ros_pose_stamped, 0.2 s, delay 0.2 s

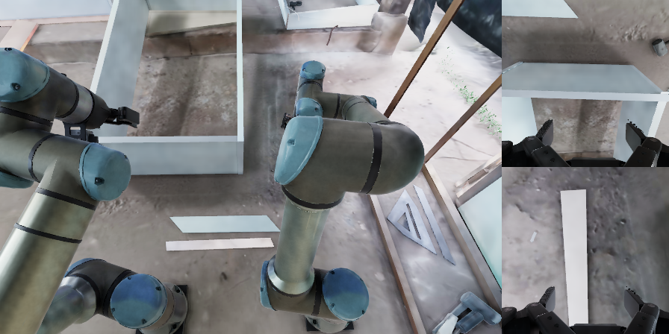R 588 -228 106, -1 0 -100, 30 95 0, 85. L 377 306 428, 50 0 -86, 0 100 -1, 88. Camera -105 -18 936, 56 -2 -83, -3 -100 0
right_pose: {position: {x: 0.5883, y: -0.2277, z: 0.1065}, orientation: {x: -0.152, y: -0.988, z: -0.002, w: 0.004}}
right_gripper: {position: 0.0849}
left_pose: {position: {x: 0.3775, y: 0.3065, z: 0.4277}, orientation: {x: 0.000, y: 0.965, z: -0.003, w: 0.261}}
left_gripper: {position: 0.0876}

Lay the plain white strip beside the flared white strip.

right_pose: {position: {x: 0.6331, y: -0.2606, z: 0.1170}, orientation: {x: -0.129, y: -0.992, z: -0.002, w: 0.004}}
right_gripper: {position: 0.0847}
